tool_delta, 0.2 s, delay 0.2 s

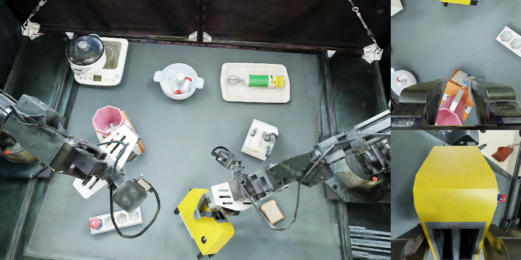R 36 781 128, -66 72 -21, -71 -69 -13, 48. L -137 654 219, 26 94 23, -65 34 -68, 27. Camera 877, 2 91 41, 100 -2 0

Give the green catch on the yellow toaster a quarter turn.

R514508506473515526456 L551500480516514480499
